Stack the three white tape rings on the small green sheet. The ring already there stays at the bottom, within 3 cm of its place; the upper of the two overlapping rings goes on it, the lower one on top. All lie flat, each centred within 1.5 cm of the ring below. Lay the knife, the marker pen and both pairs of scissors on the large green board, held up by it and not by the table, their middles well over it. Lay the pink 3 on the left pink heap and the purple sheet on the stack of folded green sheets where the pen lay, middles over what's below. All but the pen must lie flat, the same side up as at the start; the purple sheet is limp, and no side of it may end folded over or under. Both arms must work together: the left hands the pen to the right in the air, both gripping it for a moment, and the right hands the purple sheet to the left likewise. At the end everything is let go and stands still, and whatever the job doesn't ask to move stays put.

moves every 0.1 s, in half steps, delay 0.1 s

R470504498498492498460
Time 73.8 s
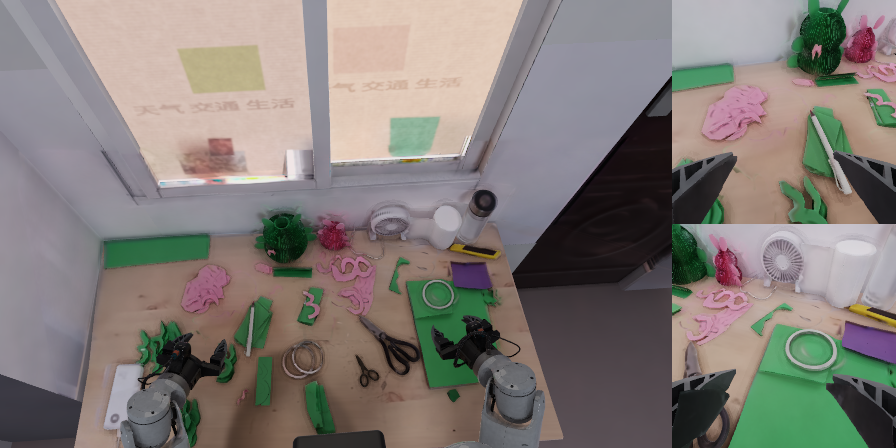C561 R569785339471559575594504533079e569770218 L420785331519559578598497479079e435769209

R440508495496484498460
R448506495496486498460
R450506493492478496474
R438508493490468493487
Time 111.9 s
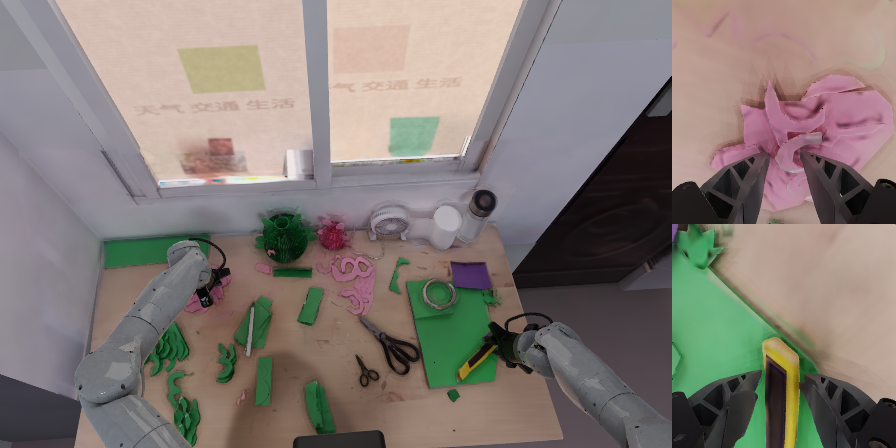C561 R599809330480594529561535429037e621695254 L409811374493598519406500465025e398716290

R500448500 L500446502
R500446502e495468482 L502442504
R500468502e497486486 L502464504
R498488504 L502488504
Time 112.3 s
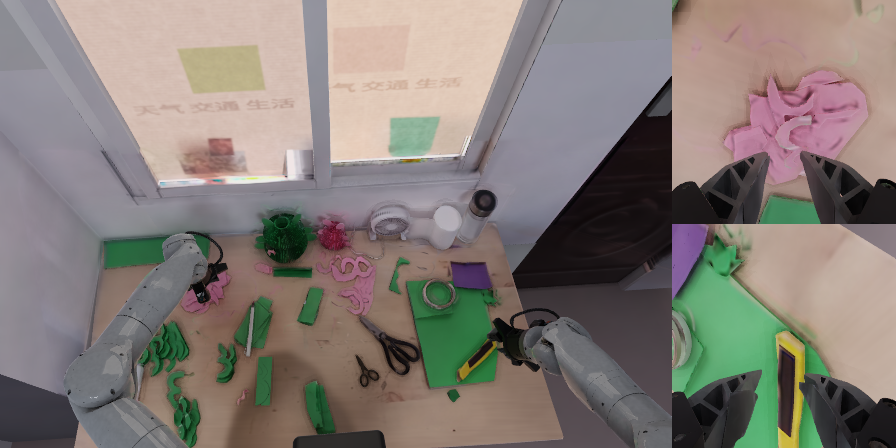C561 R599800330481594528561534428037e620689252 L409802374492598519406500465025e397713288

hold
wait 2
R468498494498492498493
R441498489498486496493
R450498493500488500500
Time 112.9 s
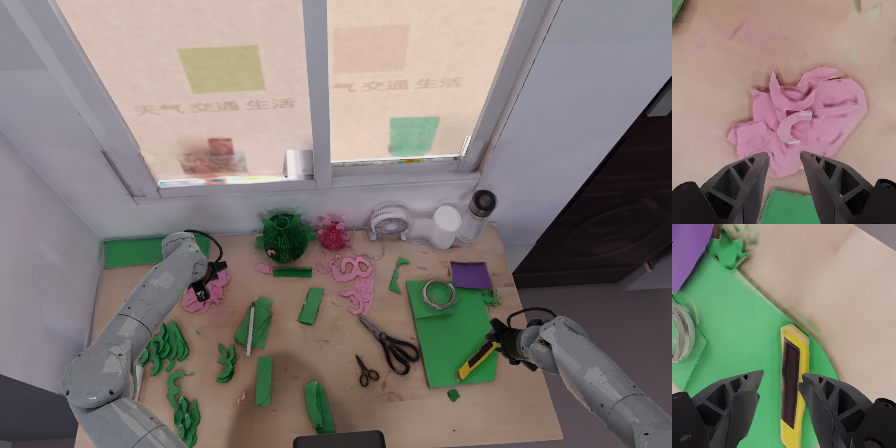C561 R596799329481594527564533430032e620688251 L409801374492598519406500465025e397712288

R451500489500486498500
R439500487498482494500
R423498484498478496500
R450498491500486498500
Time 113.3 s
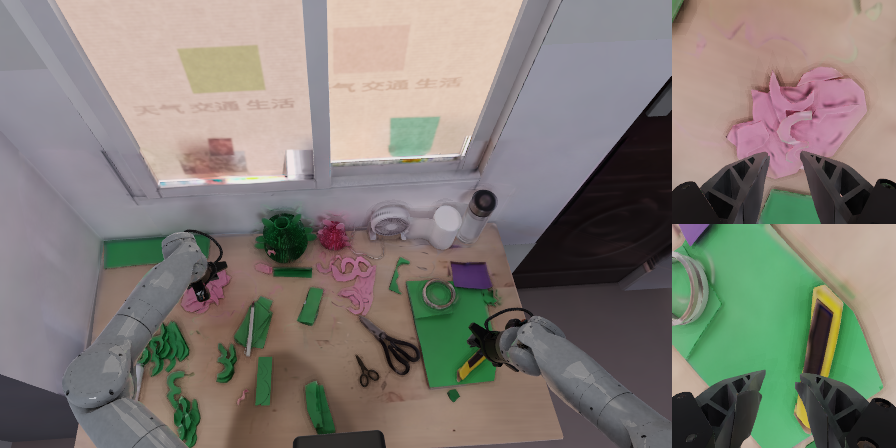C561 R584799326481595524572530438031e620691252 L409801374492598519406500465025e397712288

R452500491500486498500
R441500487500482494500
R423500484498478496500
R450500491500486498500
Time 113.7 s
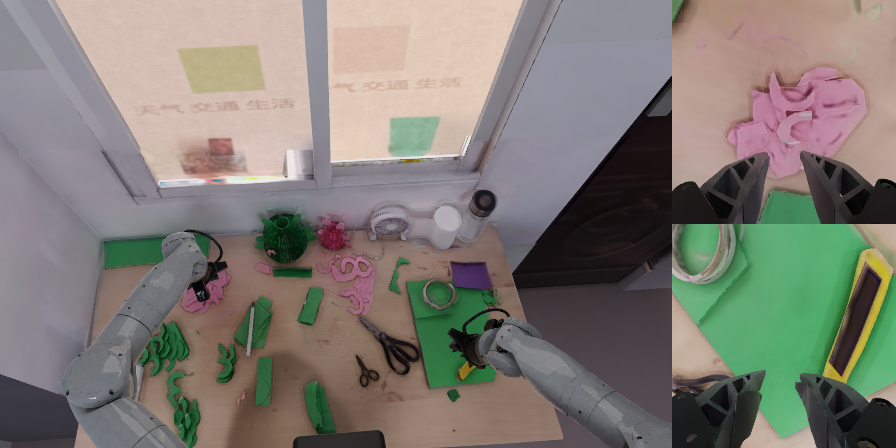C561 R573799323482596521580527447031e621696253 L409801374492598519406500465025e397712288

R450498493502486498500
R441500487500482494500
R421498484500478498500
R421498486500476498500
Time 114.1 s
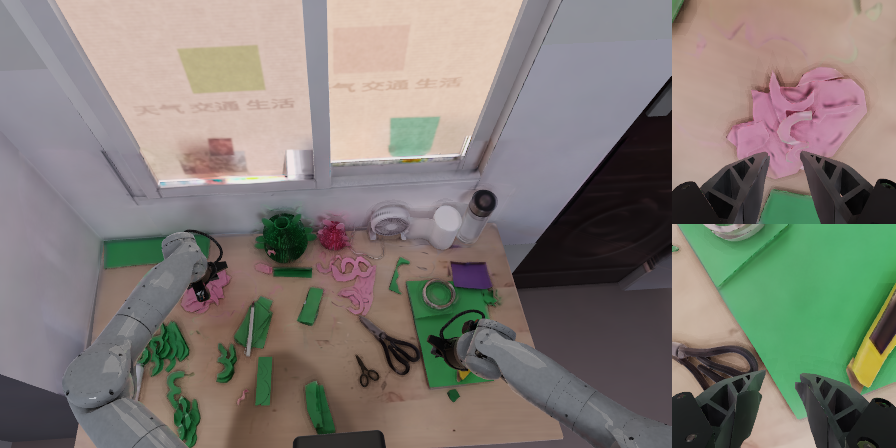C561 R562799321483597518587523457031e622706256 L409801374492598519406500465025e397712288

R423496488502474496500
R436496495502480496500
R436496493502476496500
R429498488502470494500
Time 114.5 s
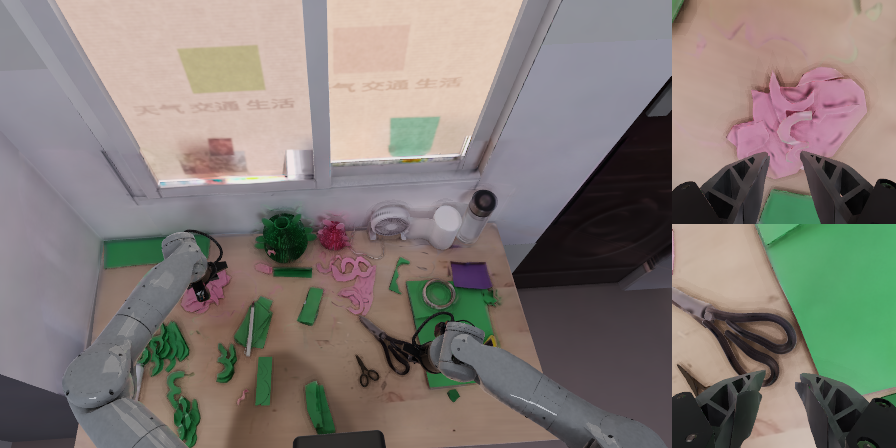C561 R549799318485598516594519472031e619723259 L409801374492598519406500465025e397712288

R448498491502482498500
R454496496502482498500
R452498491504472492500
R440498491504466494500e470532544
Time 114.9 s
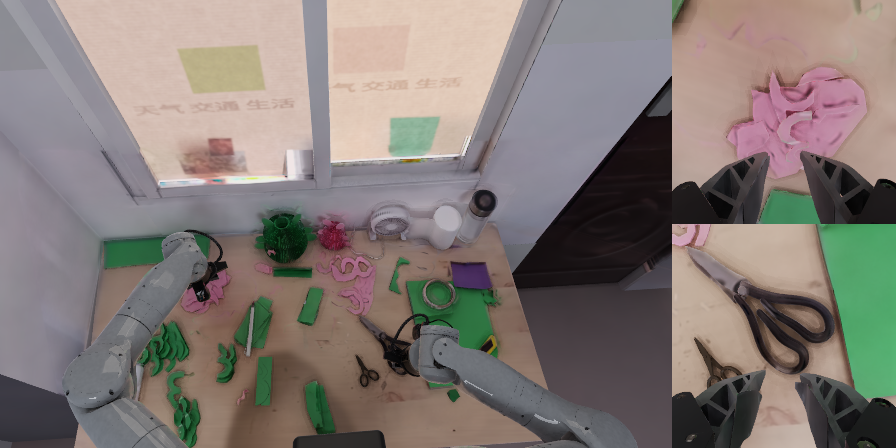C561 R539799316487598515598514489031e614735265 L409801374492598519406500465025e397712288

R445498489504468494500e473518549
R456496496506468492500
R456496494506466494500
R460498494506468494500
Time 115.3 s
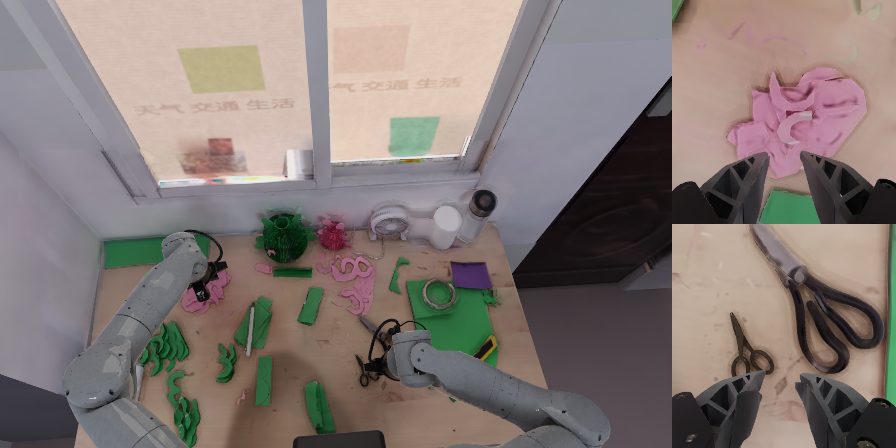C561 R529799313489598515599509513031e608740273 L409801374492598519406500465025e397712288

R468498494506472494500e482494539
R480498499504482496500e492482534
R486498501504482496500
R486498499504480496500
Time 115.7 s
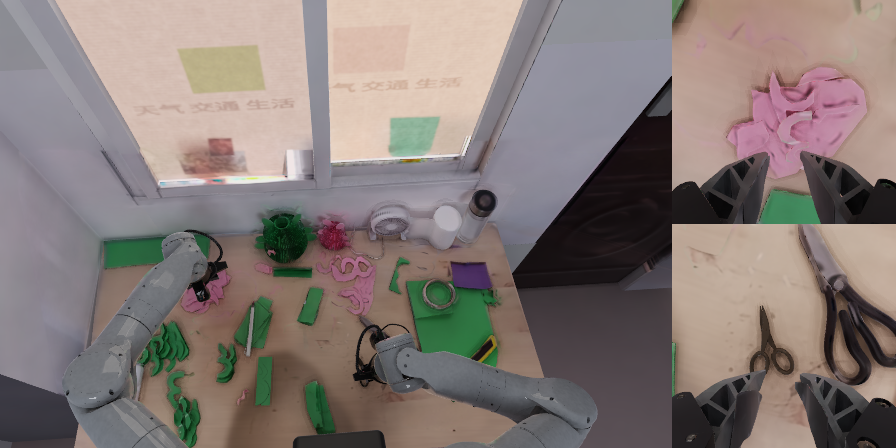C561 R524799312489598516595505531031e605740280 L409801374492598519406500465025e397712288

R486500499504482496500
R488500499504488498500e497478526
R490500499502492498500e498470528
R496496504504490496500
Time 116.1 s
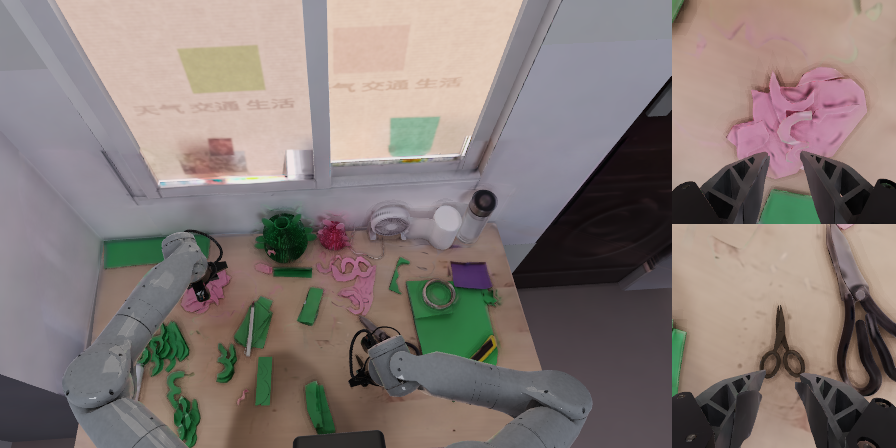C561 R521799311489598517591503541031e603739283 L409801374492598519406500465025e397712288

R490498501504490498500
R488500499502492498500
R492500498502494498500e497472524
Re503470518
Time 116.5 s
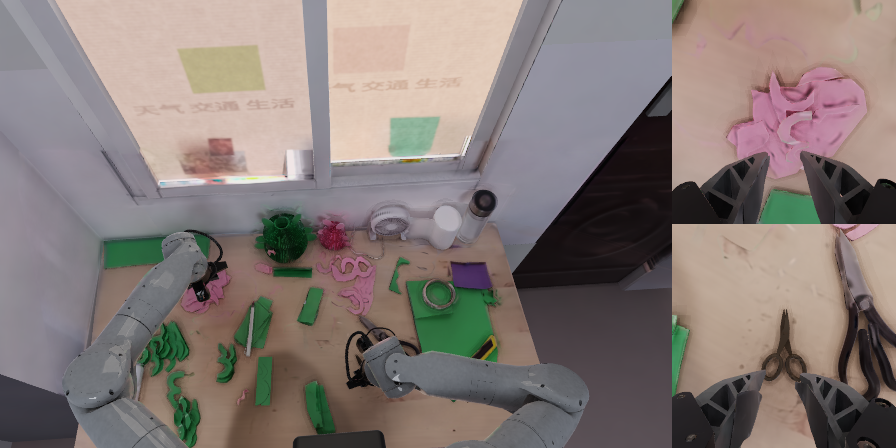C561 R519799311490598518588501547030e602737286 L409801374492598519406500465025e397712288

R504496506
hold
hold
hold
